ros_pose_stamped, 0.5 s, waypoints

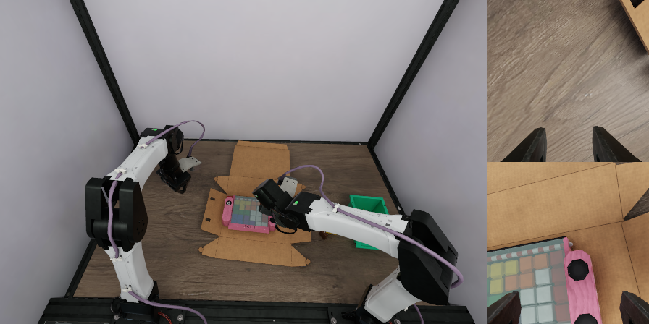R 314 -64 127, 69 -1 -73, -21 -96 -18, 61. L 364 269 128, 5 -5 -100, -64 -77 1, 28. Camera -130 48 804, 68 0 -73, 2 -100 1
right_pose: {position: {x: 0.3137, y: -0.0645, z: 0.1272}, orientation: {x: -0.920, y: 0.133, z: -0.366, w: 0.046}}
right_gripper: {position: 0.0608}
left_pose: {position: {x: 0.3639, y: 0.2692, z: 0.1280}, orientation: {x: 0.941, y: -0.337, z: 0.034, w: 0.015}}
left_gripper: {position: 0.0279}

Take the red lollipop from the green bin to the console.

right_pose: {position: {x: 0.2954, y: -0.1748, z: 0.1272}, orientation: {x: -0.898, y: 0.327, z: -0.286, w: -0.072}}
right_gripper: {position: 0.0515}
left_pose: {position: {x: 0.3641, y: 0.2700, z: 0.1278}, orientation: {x: 0.941, y: -0.336, z: 0.028, w: 0.012}}
left_gripper: {position: 0.0283}
